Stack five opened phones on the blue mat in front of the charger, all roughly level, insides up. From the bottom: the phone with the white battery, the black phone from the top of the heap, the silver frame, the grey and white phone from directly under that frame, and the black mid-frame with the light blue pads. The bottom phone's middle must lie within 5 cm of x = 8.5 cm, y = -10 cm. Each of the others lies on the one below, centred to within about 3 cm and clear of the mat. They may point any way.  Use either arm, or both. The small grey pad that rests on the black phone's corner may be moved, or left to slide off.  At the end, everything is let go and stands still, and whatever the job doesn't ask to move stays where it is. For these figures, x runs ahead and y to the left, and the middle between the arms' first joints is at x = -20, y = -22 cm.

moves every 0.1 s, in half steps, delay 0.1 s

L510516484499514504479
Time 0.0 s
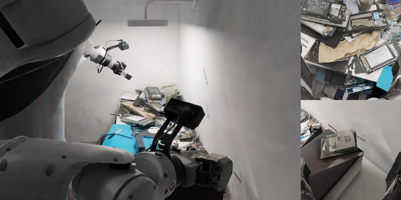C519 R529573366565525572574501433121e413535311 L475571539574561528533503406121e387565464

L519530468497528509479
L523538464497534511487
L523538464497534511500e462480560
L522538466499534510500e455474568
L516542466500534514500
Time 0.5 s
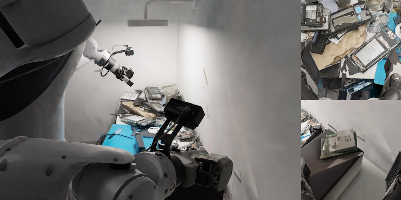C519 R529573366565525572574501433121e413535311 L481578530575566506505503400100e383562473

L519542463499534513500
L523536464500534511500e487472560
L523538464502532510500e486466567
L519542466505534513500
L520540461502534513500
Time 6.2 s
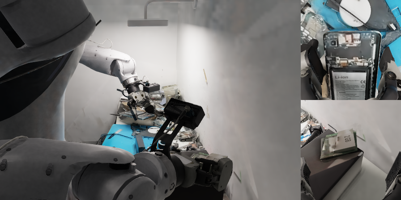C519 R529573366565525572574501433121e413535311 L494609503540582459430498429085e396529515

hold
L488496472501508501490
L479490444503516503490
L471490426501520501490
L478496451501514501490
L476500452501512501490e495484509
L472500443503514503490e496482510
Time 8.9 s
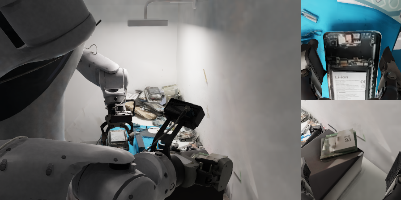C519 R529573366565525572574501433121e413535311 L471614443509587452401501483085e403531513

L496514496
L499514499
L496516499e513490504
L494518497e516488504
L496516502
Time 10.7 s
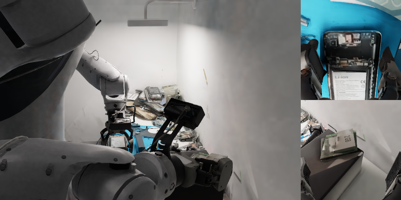C519 R529573366565525572574501433121e413535311 L471619442507588452401500485085e407531513

L500500500500500500513
L500500500500500500511
hold
hold
hold
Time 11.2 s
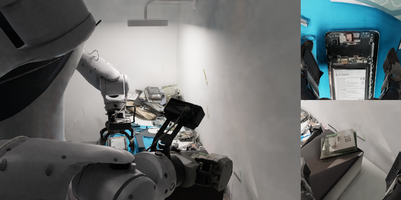C519 R529573366565525572574501433121e413535311 L471619442507588452401500485097e407531513

hold
L500492500
L500484500
L501472501
L504464504
L504468504493486499491
L504476504487470499491e469482515
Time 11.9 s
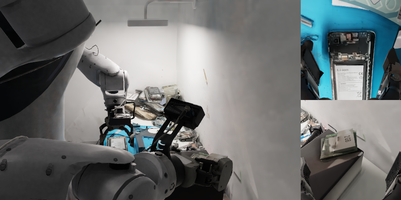C519 R529573366565525572574501433121e413535311 L471614442508587451401500483095e405529514

L499482513485466505495e459484514
L496480516483468506500
L502478524482466505500
L499478527482468505500
L502478538482468505500
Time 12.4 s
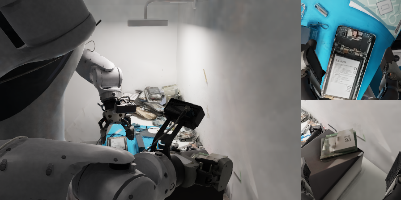C519 R529573366565525572574501433121e413535311 L472608446523579443412491453089e395525517

L504478542480468503500
L507480556479468502500
L506482566479468502500
L506484575480470503500
L506484575482472502500
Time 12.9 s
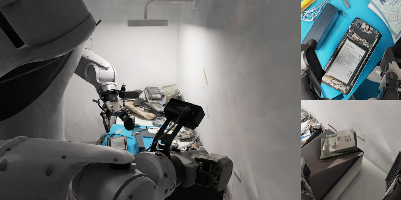C519 R529573366565525572574501433121e413535311 L473602459538567436428478434089e384520519

L505490555489482500500
L504492556490482499500
L509486563486478497500
L506490572487478499500
L507492571490480499500
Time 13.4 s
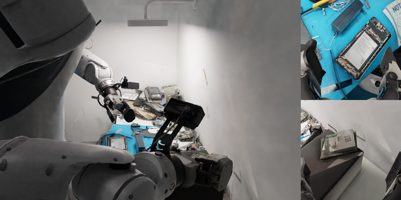C519 R529573366565525572574501433121e413535311 L475599472549559436439471426089e379517519

L510492573490478499500
L510490576491478497500e484500496
L510492576491478497500e486502495
L510492576491476497500
L510494576494478497500
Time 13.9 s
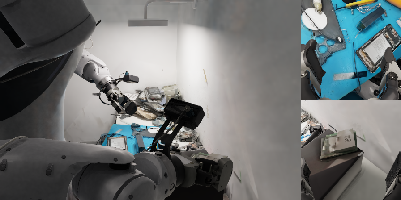C519 R529573366565525572574501433121e413535311 L478597492563552443455464418089e376516518

L510494576496476499500
L513492576496474499500
L512494572497476497500
L512494572499476499500
L512496575499472501500
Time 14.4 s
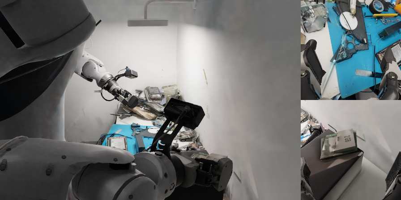C519 R529573366565525572574501433121e413535311 L482595510575549455473462412089e375515518

L512494572500474500500
L513494570500474500500
L514494575501470501500
L511496558501476501500
L511494558501474501500
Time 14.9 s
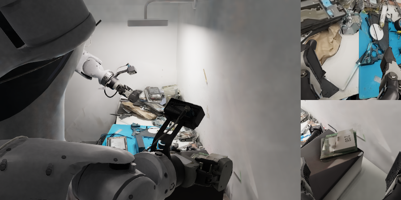C519 R529573366565525572574501433121e413535311 L485595525583550473493462408089e375515518

L514496569502468504500
L510496545503480503500
L512494542503478503500
L517494560503468506500
L521490562503466506500
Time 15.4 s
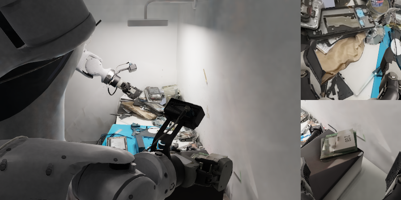C519 R529573366565525572574501433121e413535311 L488595542584554498521465409089e375515518

L523490557503466506500
L524492550504466507500e508518497
L522492549504466507500e514522497
L522494543502466507500
L522496543502466510500
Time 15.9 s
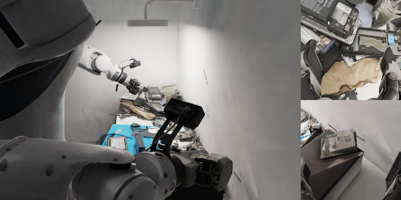C519 R529573366565525572574501433121e413535311 L491595557575561528553472420089e379518518

L526490542503468508500
L526492542504466510500
L525494540503466511500
L528492535502468510500
L523492536502468510500
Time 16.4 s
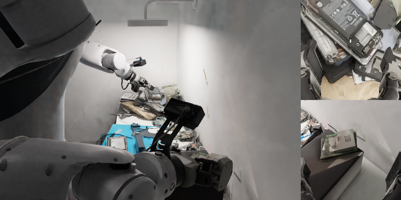C519 R529573366565525572574501433121e413535311 L496595568555567551578482440089e390523518

L523494533500468511500
L525494532502466513500
L526494531502468513500
L520496517502482507500
L515496517502484507500
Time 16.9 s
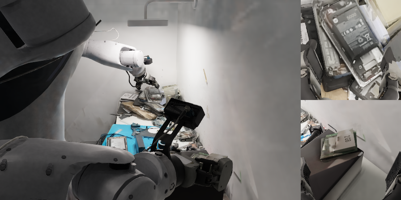C519 R529573366565525572574501433121e413535311 L501595575532571563592491463089e407526515

L509500520499480510500
L517496514500480508500
L512494511502488504500
L509498508500490503500
L505498513500488506500
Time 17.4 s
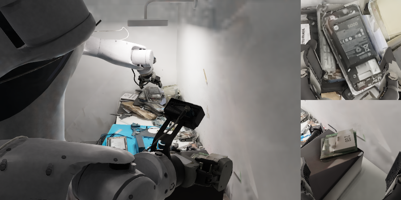C519 R529573366565525572574501433121e413535311 L502595579518572567597498477089e420526512

L512498511499486507500
L512496511500486506500
L509494511500486506500e555488475
L504492507503492506500e532498481
L503496500
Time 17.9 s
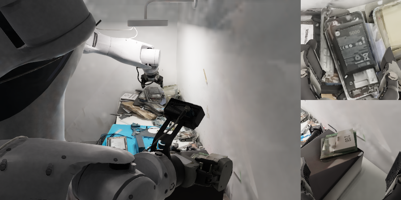C519 R529573366565525572574501433121e413535311 L504595581507573567599503486089e430523508

hold
L499496501e496506499
L496494504e494512497
Le493516496
Le493516496
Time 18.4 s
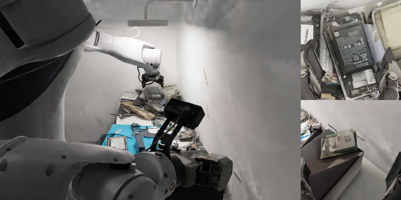C519 R529573366565525572574501433121e413535311 L504595581507573568599503487089e431522508

Le493516496
Le496516496
Le496516496
Le494516494
L501504499
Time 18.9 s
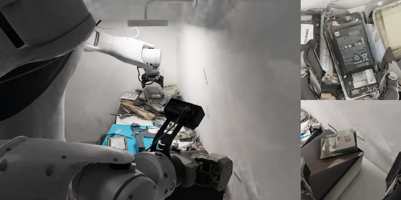C519 R529573366565525572574501433121e413535311 L504595581507573568599503487089e432522508

L501510499
L501516496
L503518497499498499500
L503516497
L504512496
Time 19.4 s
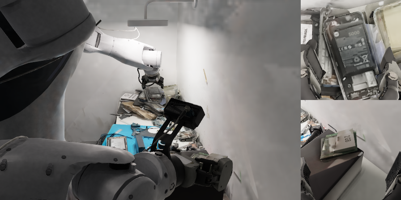C519 R529573366565525572574501433121e413535311 L504597582506573568599503488089e433523506

L501514496
L501516496
L500518497
L503516497
L501516496
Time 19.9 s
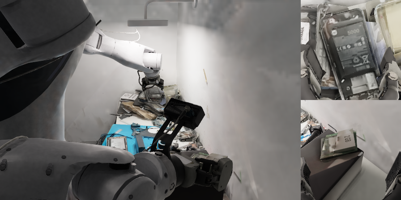C519 R529573366565525572574501433121e413535311 L504600582506573568599503488089e435524504

L501514496
L500514497
L500514497
L501516496
L500512497
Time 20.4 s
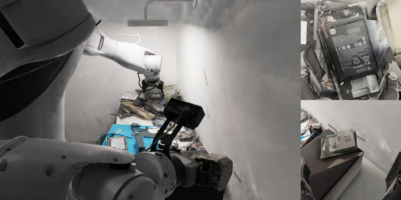C519 R529573366565525572574501433121e413535311 L504603582506573568599503488089e436525503

L498508496
L493506496
L489504497
L493508499e495494509
L503510500e511494494
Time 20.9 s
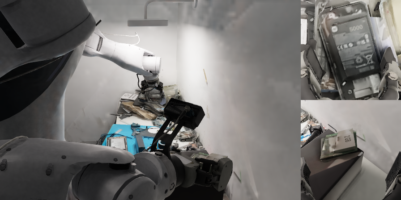C519 R529573366565525572574501433121e413535311 L503604581506574567599502489089e436525503

L506506503
L504506498
L501504499
L501504499
hold
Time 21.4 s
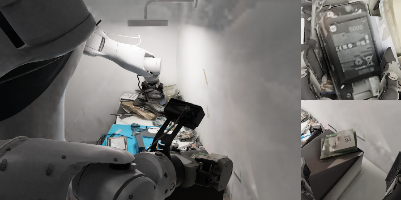C519 R529573366565525572574501433121e413535311 L504605582506573568599503488089e438525501

hold
hold
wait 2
L501502499
L504502498
hold
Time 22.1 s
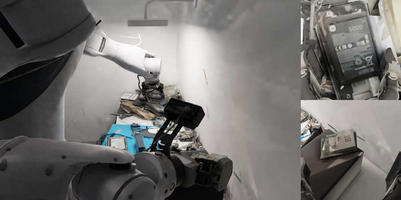C519 R529573366565525572574501433121e413535311 L504605581506573568599503488089e439525500

L501502501
hold
L500500500
hold
hold
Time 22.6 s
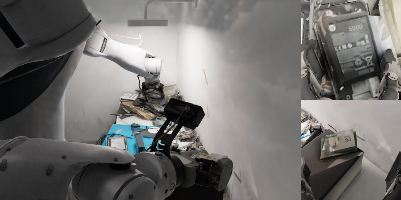C519 R529573366565525572574501433121e413535311 L504605582506573568599503488089e440525499

hold
hold
L497496500
L496492499
L494494500
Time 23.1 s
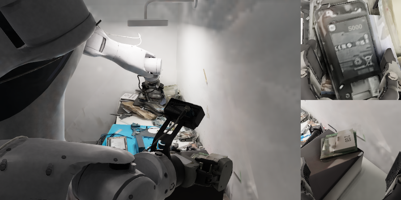C519 R529573366565525572574501433121e413535311 L504605581506573568599503488089e439525500

L493496502
L493498502
L496498502
L503500503
L507500504
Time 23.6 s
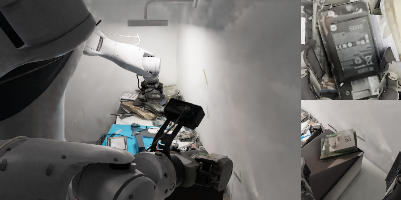C519 R529573366565525572574501433121e413535311 L503605581506573568599503488089e436525503

L506502503
L503502503
hold
hold
hold
